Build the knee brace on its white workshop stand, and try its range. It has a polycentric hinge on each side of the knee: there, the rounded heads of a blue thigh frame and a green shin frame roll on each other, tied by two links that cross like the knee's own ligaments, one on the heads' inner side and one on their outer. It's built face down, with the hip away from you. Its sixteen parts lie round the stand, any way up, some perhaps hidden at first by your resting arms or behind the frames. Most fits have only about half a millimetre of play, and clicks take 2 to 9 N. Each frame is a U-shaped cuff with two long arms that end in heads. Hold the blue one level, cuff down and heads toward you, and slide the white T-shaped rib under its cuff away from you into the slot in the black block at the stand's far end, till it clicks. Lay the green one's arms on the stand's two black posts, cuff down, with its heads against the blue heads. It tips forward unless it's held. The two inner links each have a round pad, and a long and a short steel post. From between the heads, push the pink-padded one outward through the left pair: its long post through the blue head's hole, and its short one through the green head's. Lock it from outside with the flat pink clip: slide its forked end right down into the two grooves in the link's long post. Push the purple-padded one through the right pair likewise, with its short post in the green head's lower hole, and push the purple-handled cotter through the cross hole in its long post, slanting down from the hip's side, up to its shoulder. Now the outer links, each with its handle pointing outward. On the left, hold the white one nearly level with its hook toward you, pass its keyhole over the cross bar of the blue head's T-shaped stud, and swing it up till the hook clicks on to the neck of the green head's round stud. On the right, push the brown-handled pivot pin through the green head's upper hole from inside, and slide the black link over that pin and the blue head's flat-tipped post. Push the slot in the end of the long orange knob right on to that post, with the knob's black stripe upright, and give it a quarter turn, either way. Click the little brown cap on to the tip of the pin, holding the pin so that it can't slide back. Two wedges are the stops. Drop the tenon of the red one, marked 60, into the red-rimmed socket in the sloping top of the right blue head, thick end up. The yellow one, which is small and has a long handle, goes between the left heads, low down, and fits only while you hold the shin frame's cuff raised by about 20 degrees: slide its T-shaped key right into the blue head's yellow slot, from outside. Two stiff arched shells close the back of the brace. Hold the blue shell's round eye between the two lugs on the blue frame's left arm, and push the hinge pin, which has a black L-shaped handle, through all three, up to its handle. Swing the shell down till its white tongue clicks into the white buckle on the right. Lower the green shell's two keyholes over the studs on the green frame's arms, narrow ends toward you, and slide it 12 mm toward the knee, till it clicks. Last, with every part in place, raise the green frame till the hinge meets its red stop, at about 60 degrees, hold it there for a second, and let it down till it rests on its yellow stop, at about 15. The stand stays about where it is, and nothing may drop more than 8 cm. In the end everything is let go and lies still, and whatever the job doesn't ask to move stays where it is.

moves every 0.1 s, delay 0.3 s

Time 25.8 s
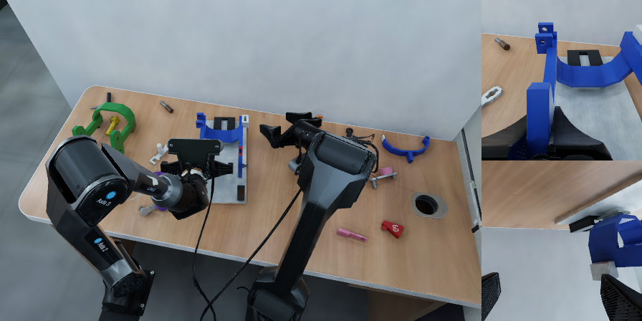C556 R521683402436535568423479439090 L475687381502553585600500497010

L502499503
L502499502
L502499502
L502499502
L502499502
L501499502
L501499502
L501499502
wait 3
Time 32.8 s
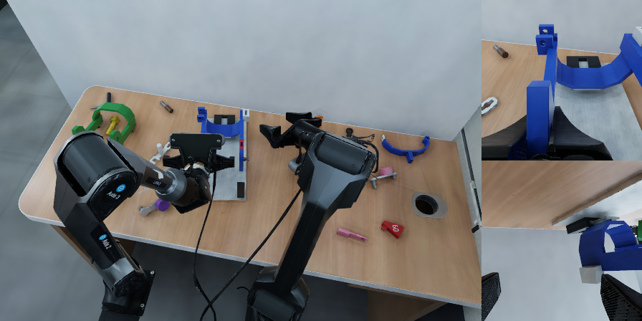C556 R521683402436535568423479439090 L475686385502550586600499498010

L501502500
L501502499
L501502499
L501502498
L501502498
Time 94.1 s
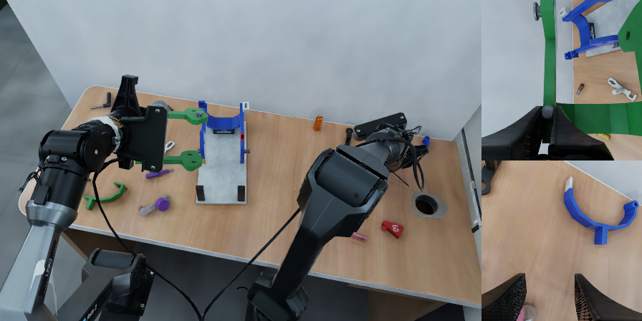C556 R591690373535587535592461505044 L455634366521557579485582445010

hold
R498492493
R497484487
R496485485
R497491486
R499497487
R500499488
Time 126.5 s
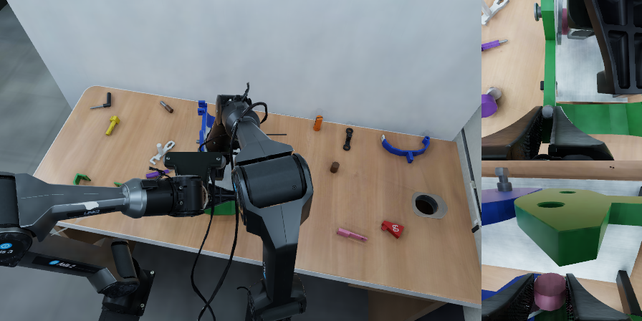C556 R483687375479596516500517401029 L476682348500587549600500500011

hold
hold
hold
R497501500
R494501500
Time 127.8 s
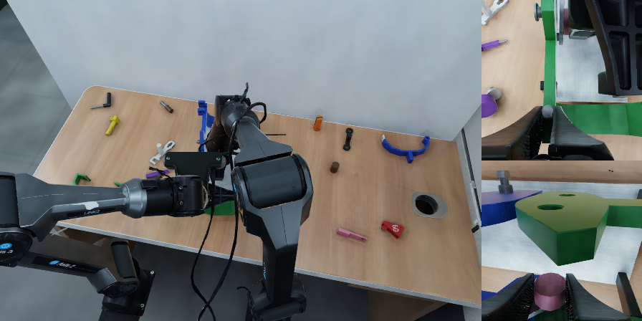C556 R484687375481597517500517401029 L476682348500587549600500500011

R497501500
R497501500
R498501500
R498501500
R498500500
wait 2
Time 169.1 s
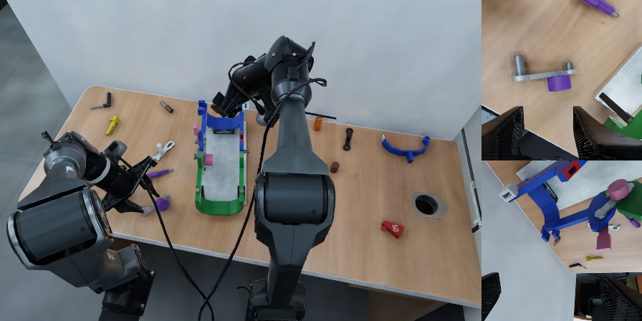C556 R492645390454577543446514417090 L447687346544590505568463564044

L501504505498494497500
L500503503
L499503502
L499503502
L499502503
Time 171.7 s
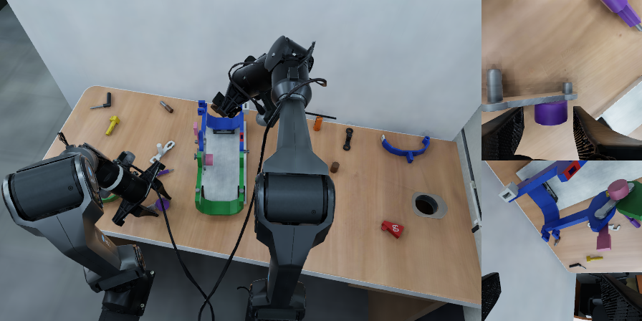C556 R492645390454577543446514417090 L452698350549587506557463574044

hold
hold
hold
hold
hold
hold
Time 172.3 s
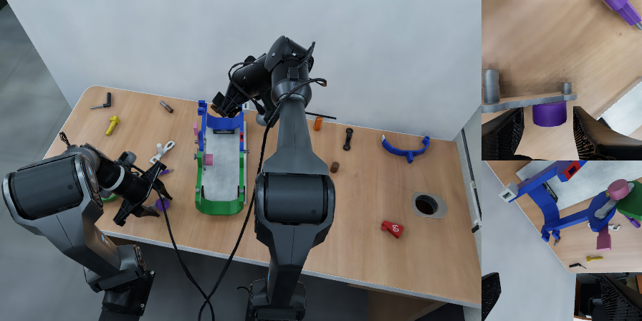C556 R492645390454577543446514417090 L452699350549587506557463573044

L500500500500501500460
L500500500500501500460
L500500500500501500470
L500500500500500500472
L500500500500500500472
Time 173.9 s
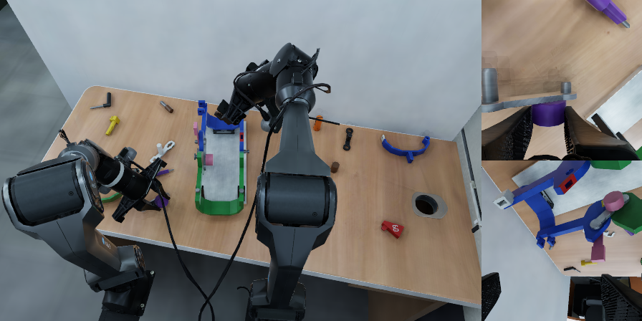C556 R495650388452578541451514414090 L452695352548587507559462571029

R521515482511489498500 L495468523512508506490
R521515480512489498500 L496465523512508507490
R519513482512490498500 L496467521512508507490
R518512482513491497500 L497464521512508507490
R517512482514492497500 L497461520513508507490
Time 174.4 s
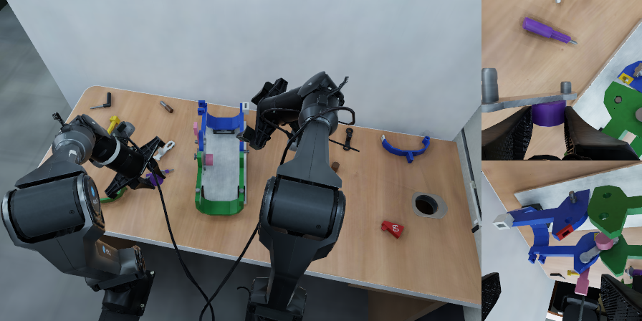C556 R504658380447574541465524410090 L450684360543589514569458559029

R516511483514493497500 L498462518512507507490
R515510484515494497500 L499459517513507507490
R515510484515495496500 L499457516513507508490
R514509485515496496500 L500458515513506507490
R515510484517497494500 L503465512512510508490
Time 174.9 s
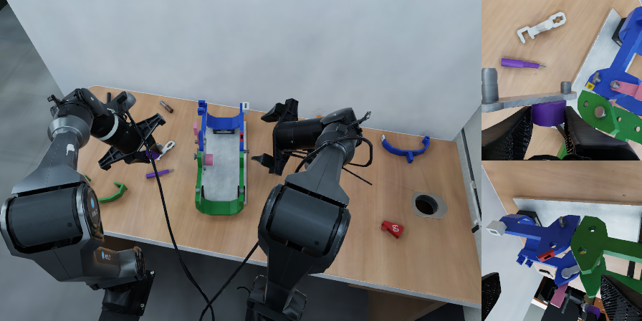C556 R511665372443569545477539411090 L450670369537590524579456544029

R516511482519497493500 L506472510511514509490
R512507488515498494500 L509479509510518510490
R507502494509499496500 L510484508510520510490
R503498499505500498500 L511487508509521510490
R502498500503501499500 L511489508508521510490
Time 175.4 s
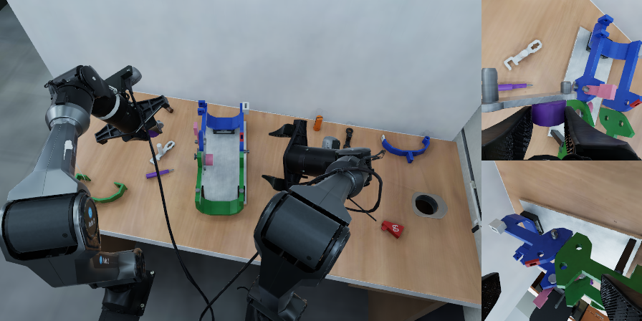C556 R516670365444561555484557420090 L451658375532589532588459525029

R502498500 L511490509508521510490
R503499500 L511490509508521510490
R503499500 L512490509508521510490
L513490509508521510490
L514489508508521509490
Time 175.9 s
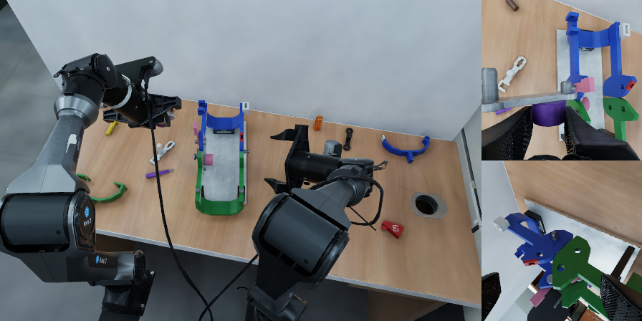C556 R517670364444559558485562423090 L457654378530590532595471490029

L514489508509521509490
L514489508509521509490
L515489508509521509490
L515489508509520509490
L516488508509520509490
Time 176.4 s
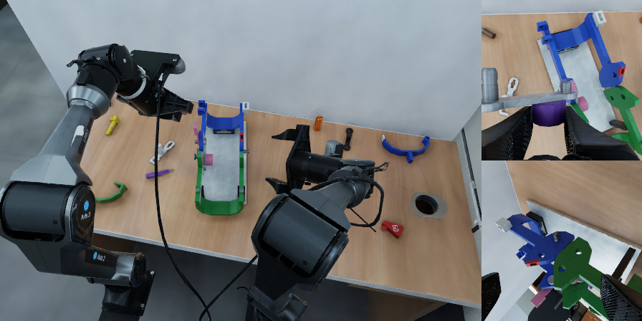C556 R517670364445559559485563424090 L463652381529590532591484463029

L516488508510520509490
L517488508510521509490
L517488507510521509490
L518487508510520509490
L519487507510520509490
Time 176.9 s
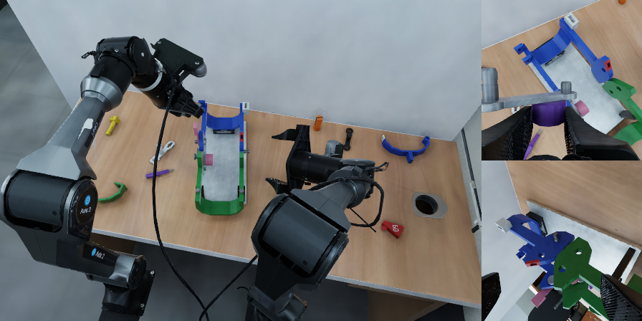C556 R517670364445559559485563424090 L470649383529590533577499436029

L519488506510520509490
L517504502507520509490
L516519498504520510490
L513531495502519510490
L511537493500518510490
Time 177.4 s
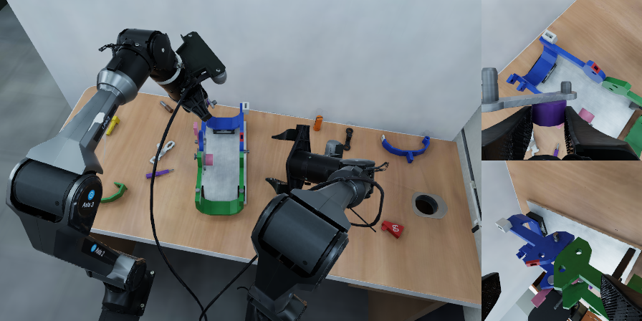C556 R517670364445559559485563424090 L478646384528590534554515417029

L508531494501514508490
L507530492501513507490
L507532491501514507490
L506527492500512506490
L504526491500513506490
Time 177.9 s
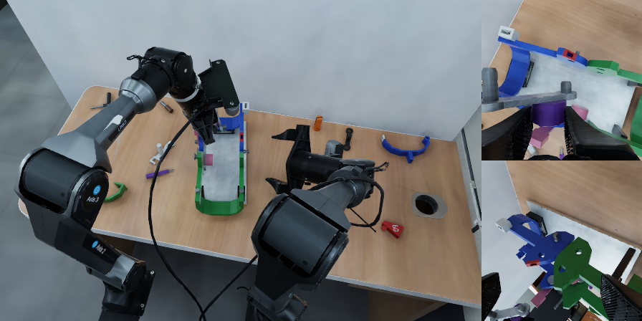C556 R517670364445559559485563424090 L484661379523594525526519405029

L503524491500512506490
L503522492501511505490
L502516495501508504490
L502513499502505502490
L502512501502503501490
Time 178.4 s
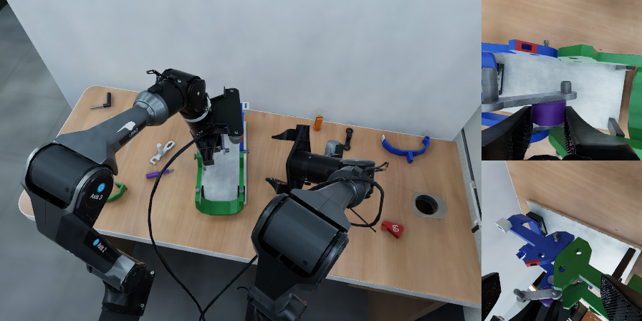C556 R517670364445559559485563424090 L485672374519596519508518402029

L502511502502503501490
L502509503
L502506503
L502506504
L502506504
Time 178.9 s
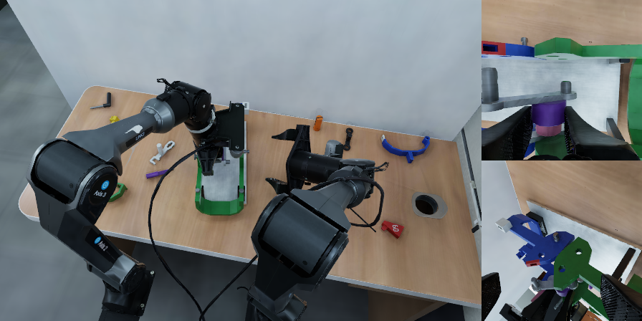C556 R517670364445559559485563424090 L486679372517597517500517401029

L502507505
L502504505
L501502504
L501499504
L500499503
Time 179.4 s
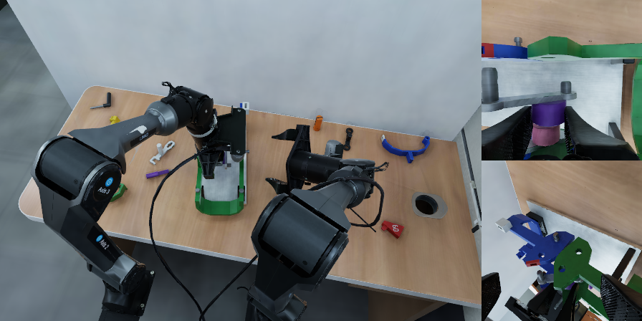C556 R517670364445559559485563424090 L486682372517597517499517401029

L500498503
L500498504
L500498503
L500498502
L500498502
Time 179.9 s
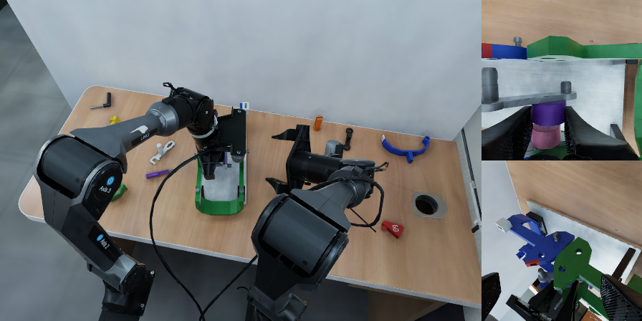C556 R517670364445559559485563424090 L486682373517597517499517402029

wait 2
L500502502
L500505503
L500508504
L499508502
L500509501498500500490
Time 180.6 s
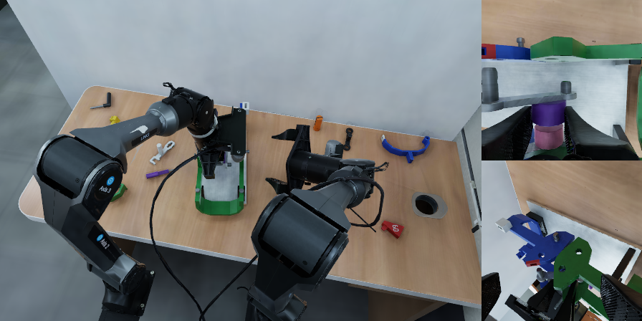C556 R517670364445559559485563424090 L487682373517597518499519402029

L500510501
L501511502
L501508501
L500506500
L500504499
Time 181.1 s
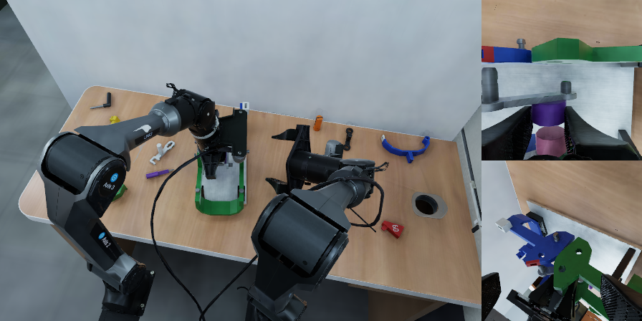C556 R517670364445559559485563424090 L487685374517597519498519402029

L499503499
L499503499
L499503499
L500503499
L500502499
hold
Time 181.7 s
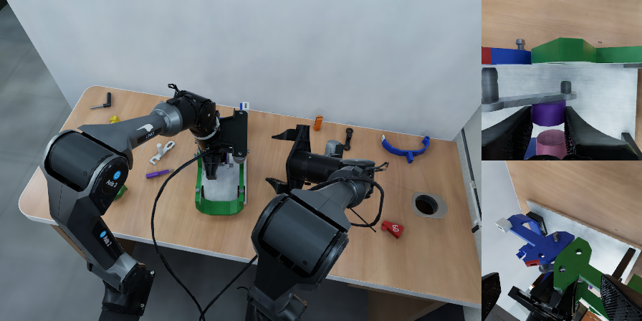C556 R517670364445559559485563424090 L488686375518597518498519402029

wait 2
L502500499
L504500499
L505501499
L506500500
L506499500
L505498500
L504498501
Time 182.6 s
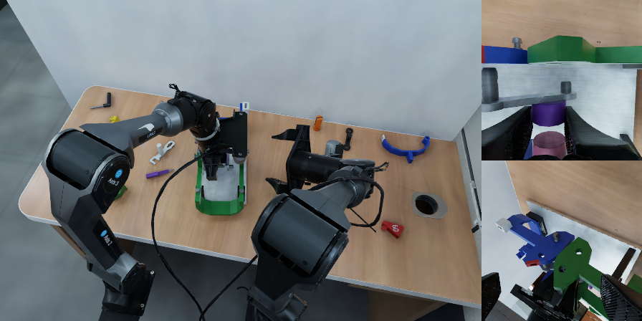C556 R517670364445559559485563424090 L488687374517597517499517402029

L504498502
L503497502
L503497502
L503497501
L503498501
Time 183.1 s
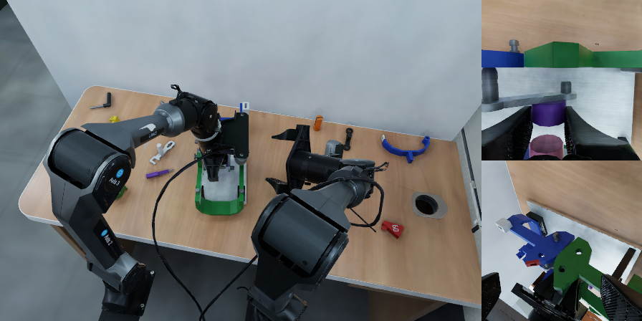C556 R517670364445559559485563424090 L488687374517597516500517401029

L503498501
L502498501
hold
hold
hold
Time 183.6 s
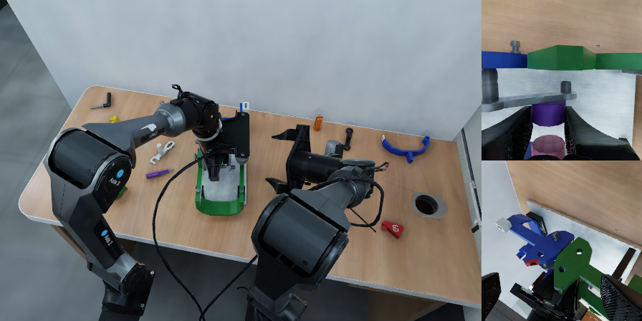C556 R517670364445559559485563424090 L489687375517597518499518402029

L502500499
L505500499
L506500499
L508500499
L509499499
L507499499
L504499499
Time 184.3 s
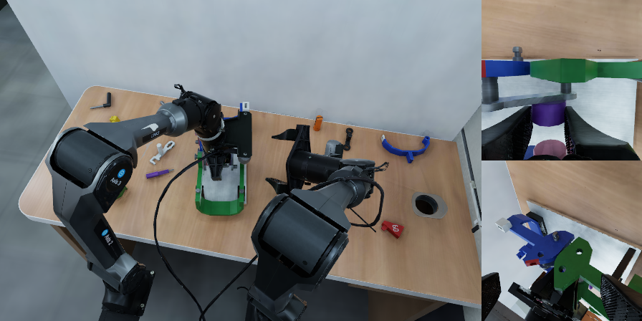C556 R517670364445559559485563424090 L490687375518597518500518402029

hold
hold
hold
L504499499499499500490
L506500499
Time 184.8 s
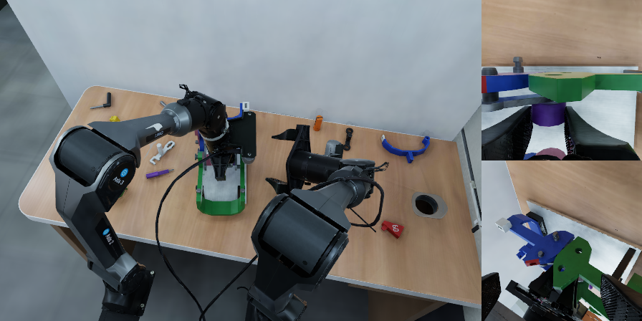C556 R517670364445559559485563424090 L492687375518597518499518402029

L508500499499498500490
L505500499
hold
hold
hold
hold
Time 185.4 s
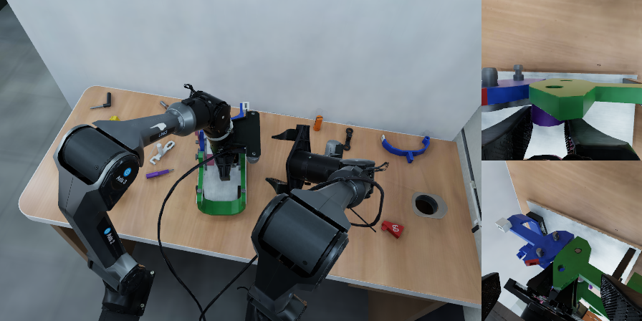C556 R517670364445559559485563424090 L494687375517597517501518402029

L501500500500500500514
L501500500500500500508
L501500500500500500506
L498501500
L497502500
L497502500
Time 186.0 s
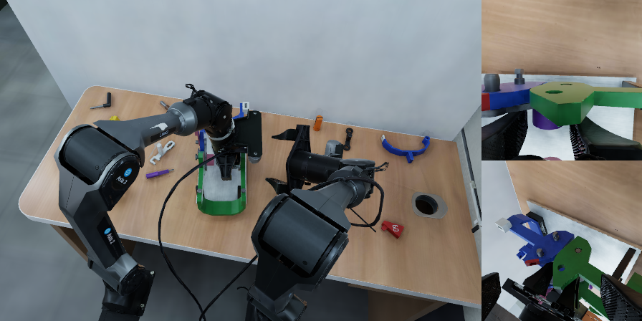C556 R517670364445559559485563424090 L495686375518597518500518402038

L497502499
L497502500
L497502500
L498502499
L498501499
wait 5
L492487499500498499500
L485474498500497499500
L487476497
L493483497
L499490499
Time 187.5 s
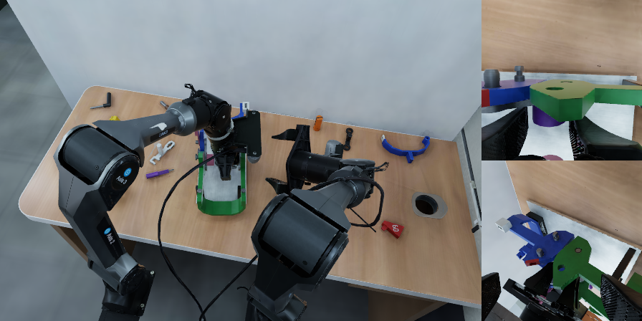C556 R517670364445559559485563424090 L494685375517597518502518402037

L502492501
L502493500
L502493501
L502494500
L501496500
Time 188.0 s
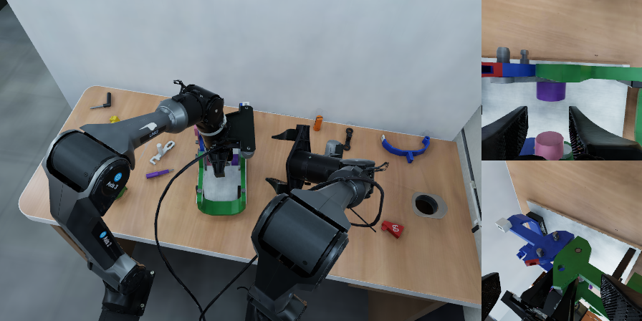C556 R517670364445559559485563424090 L491682374516597517504516401037

L501498500
hold
hold
L495487503501492497492
L491473505501485494492
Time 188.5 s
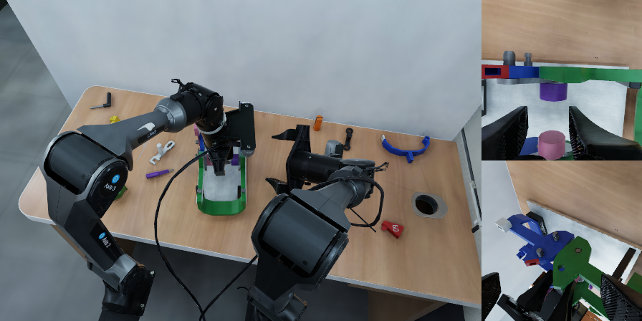C556 R517670364445559559485563424090 L491680374518597518504517402037

L487462506502479492500
L485459506501477491500
L484460503501476491500
L483460502500476491500
L482460499501476490500
L481460498501477490500
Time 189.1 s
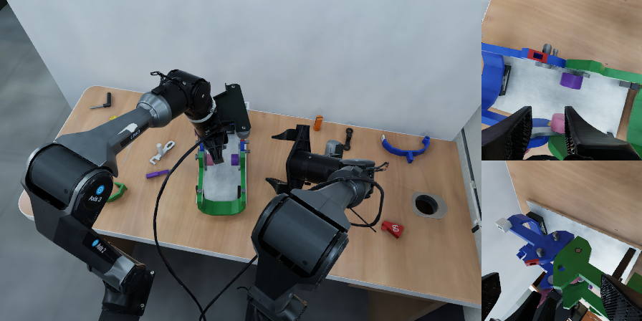C556 R517670364445559559485563424090 L487666376522594525529519406030

L480462496500477489500
L480463494500477489500
L481477495497477490500
L483491497495477492500
L484503500493477493500
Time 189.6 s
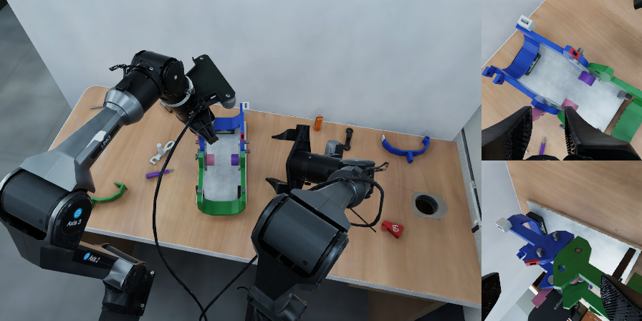C556 R517670364445559559485563424090 L480651376525591534556515418030

L485508500492476493500
L484512500492476493500
L484513499491476493500
L485513498491477493500
L485512498492477493500
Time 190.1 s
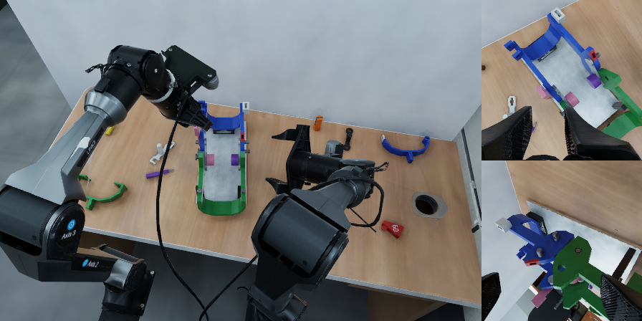C556 R517670364445559559485563424090 L473648375524590536579503439030

L485512497492477493500
L485512497492476493500
L485512497492476493500
L486513497492476493500
L486513496492477493500
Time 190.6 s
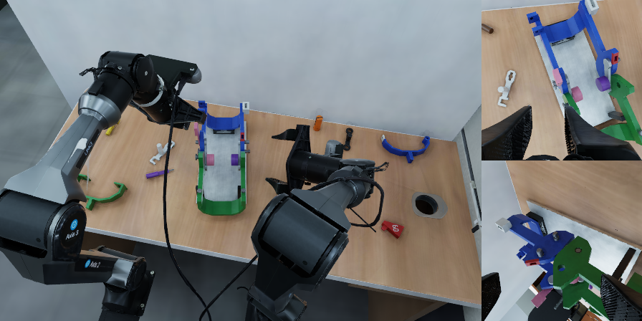C556 R517670364445559559485563424090 L467651375521592533594490467030

L486512496492477493500
L486511496492477494500
L486512496492476494500
L486512495492476494500
L486512494492476494500
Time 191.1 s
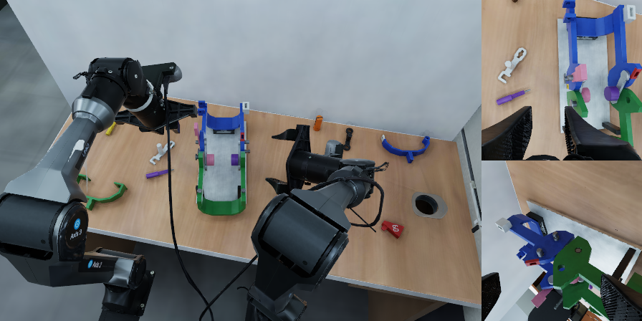C556 R517670364445559559485563424090 L461655374520593530598479499030

L487512494493476494500
L487512494493476494500
L488512494493476493500
L488511494493476493500
L488511494493477494500
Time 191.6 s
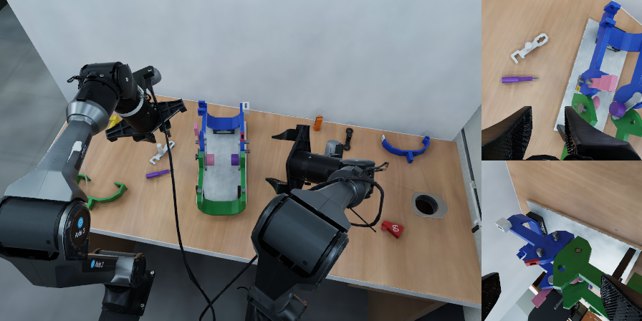C556 R517670364445559559485563424090 L455659372518595527591473533030

L488511494493477494500
L488511493493476494500
L489511492493476494500
L489511492493476494500
L489511492493476494500
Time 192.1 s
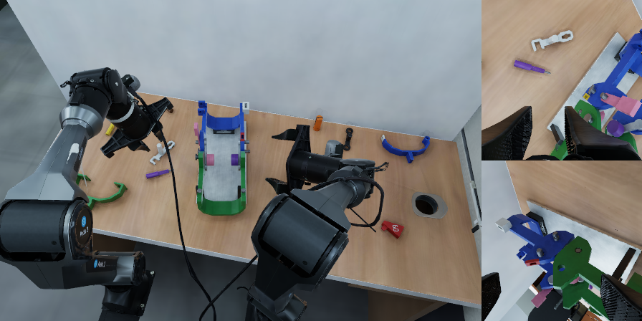C556 R517670364445559559485563424090 L450662370518595524573470561030

L489511492493476494500
L490511492493476494500
L491514496492477494500
L492516500491477494500
L493520505490477494500
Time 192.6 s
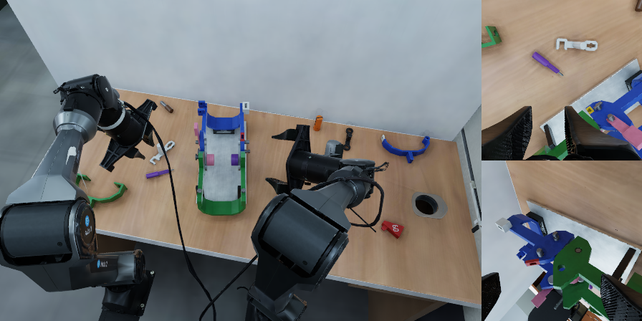C556 R517670364445559559485563424090 L446666367518596522547472584030

L493524508489477494500
L493526509489477494500
L492526510490477494500
L492526510490476494500
L492526510490476495500
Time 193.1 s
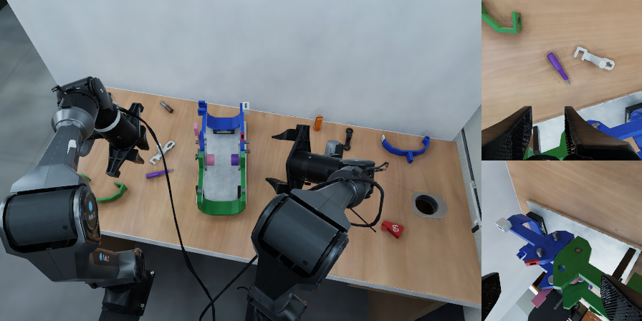C556 R517670364445559559485563424090 L443671367520597516517480596030

L492526509490476495500
L492526508490477495500
L495526507493483497500
L498525505495489498500
L500523504497493499500
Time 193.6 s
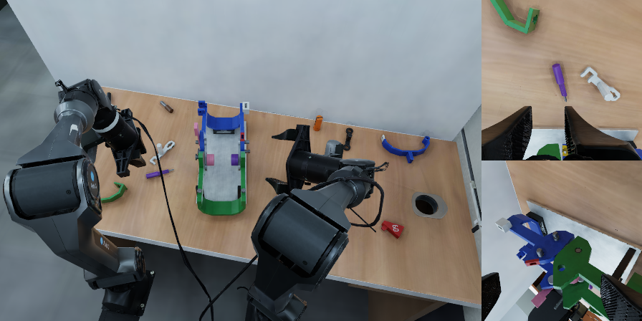C556 R517670364445559559485563424090 L440679370523597510486493599030

L501520502497495499500
L501518501497496500500
L501517500498497500500
L501517500498497500500
L502517500498498500500
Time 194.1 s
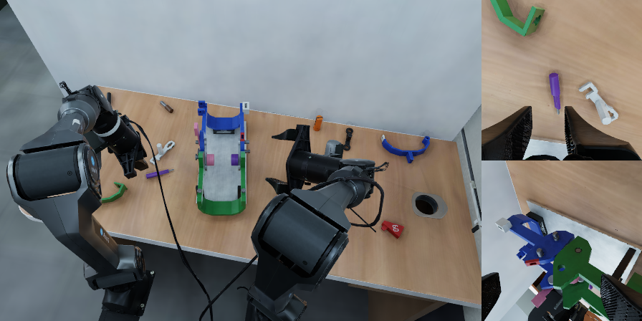C556 R517670364445559559485563424090 L440686372525596509473498596030

L503515500498498500500
L502512499
L502510499
L501509499
L501508498
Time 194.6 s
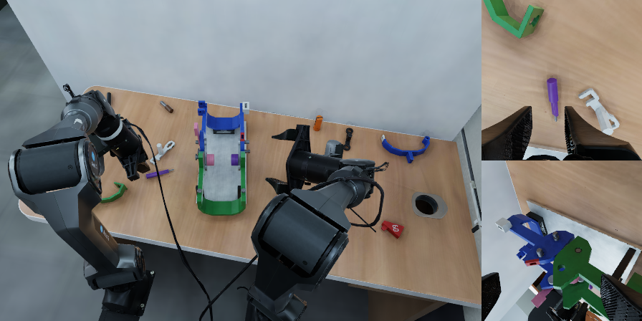C556 R517670364445559559485563424090 L440689373525596509471499596030

L501508498
L501508498
L501506499
L501503500
hold
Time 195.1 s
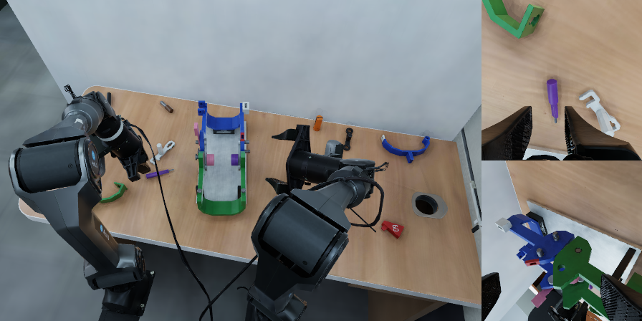C556 R517670364445559559485563424090 L440690373525597509470499595030

hold
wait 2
L500507501499499500500
L500514502499497500500
L500513502
L501512502
